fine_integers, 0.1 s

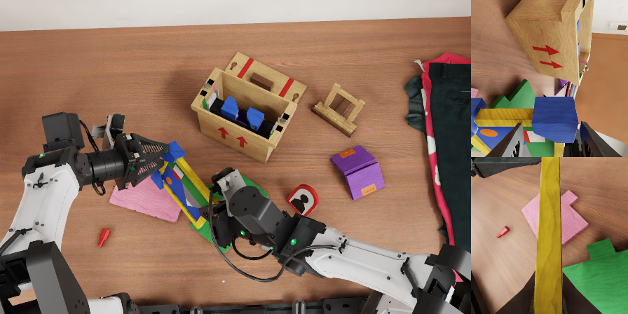R 210 83 115, 38 71 -59, 56 -69 -46, 12. L 314 170 158, 32 -82 -47, 27 -40 88, 47. Camera 24 31 896, 36 -1 -93, -4 -100 0
20985,8297,11486,-22626,-5417,-7865,1175,31358,16953,15784,20077,4896,1690,4744

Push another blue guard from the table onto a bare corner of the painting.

20861,6311,11281,-22798,-5557,-8181,0,31814,18994,17096,20082,4881,2018,4816
